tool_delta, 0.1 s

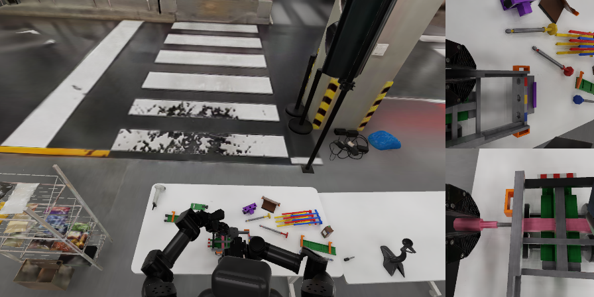R 50 1340 401, -26 97 0, 97 26 0, 17. L 74 1313 575, 71 70 0, 0 0 -100, 12. Camera 1398, 2 72 69, 100 -3 0

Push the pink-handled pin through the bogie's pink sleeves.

R510500499500501500483 L500500500500500500488
